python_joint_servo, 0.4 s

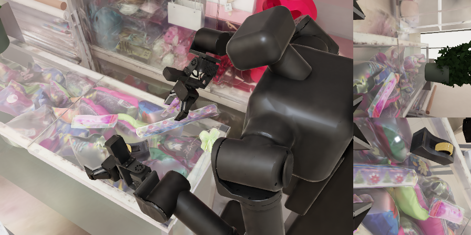R joints -34 -48 41 -130 -81 74 -21, 371 -73 67, 34 48 -81, 81 -58 0, 82. L joints 20 9 2 -135 8 39 -4, 465 227 101, 96 -13 -26, -14 -99 0, 107. Camera -37 596 914, 33 -58 -75, -87 -50 0
right.servo_j([-0.586, -0.831, 0.708, -2.263, -1.406, 1.293, -0.370])
right.gripper.move(0.082)
left.servo_j([0.341, 0.152, 0.043, -2.363, 0.138, 0.683, -0.068])
left.gripper.move(0.107)

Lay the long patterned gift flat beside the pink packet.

right.servo_j([-0.645, -0.769, 0.871, -2.155, -1.269, 1.196, -0.317])
